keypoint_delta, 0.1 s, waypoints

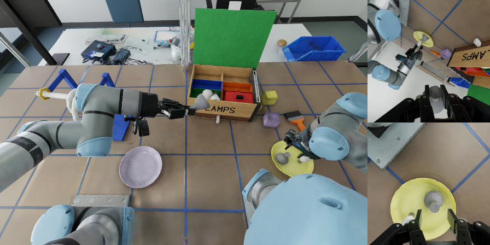R 446 643 274, 0 100 0, -70 0 71, 50. L 10 426 330, 93 36 11, -29 48 83, 23. Camera 750, -2 83 55, 100 2 0

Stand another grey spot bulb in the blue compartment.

R500500500503500497496500503 L498500498508484482494507520
